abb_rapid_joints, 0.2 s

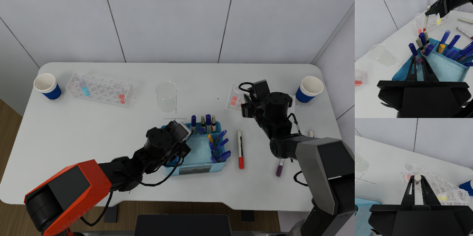R joints 12 111 -47 -37 0 -7, 457 -231 124, 88 21 -43, 28 -95 12, 13. L joints -50 112 -52 -37 9 7, 327 -27 127, 72 -60 -35, -68 -71 -18, 13. Camera 5 -5 853, 45 1 -89, 1 -100 -1
T_ROB_R: MoveAbsJ [11.6,111.5,-46.8,-37.3,0.2,-6.7], vmax, fine, tool0;
T_ROB_R: g_MoveTo 13.3;
T_ROB_L: MoveAbsJ [-50.4,111.8,-52.4,-37.3,8.6,6.5], vmax, fine, tool0;
T_ROB_L: g_MoveTo 13.0;

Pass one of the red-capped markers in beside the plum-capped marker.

T_ROB_R: MoveAbsJ [11.6,110.4,-48.8,-34.2,0.1,-6.7], vmax, fine, tool0;
T_ROB_R: g_MoveTo 0.0;
T_ROB_L: MoveAbsJ [-50.7,111.9,-52.7,-37.1,9.5,6.7], vmax, fine, tool0;
T_ROB_L: g_MoveTo 25.3;
